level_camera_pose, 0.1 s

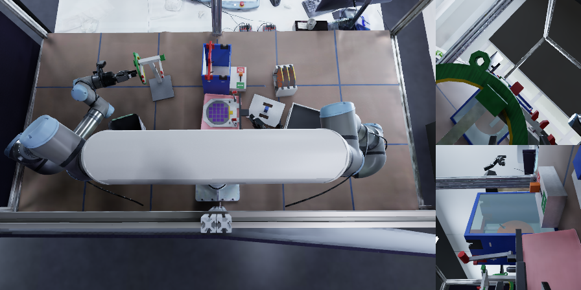R 183 1497 493, -64 0 77, -1 100 0, 43. L -474 1344 699, 97 2 24, 19 -71 -68, 46. Camera 1607, -1 98 21, 100 1 0
R546874373436500577499600500043 L382836425597502524519429432046

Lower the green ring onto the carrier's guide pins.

R546874373436500577499600500042 L383836425597502524519430432046
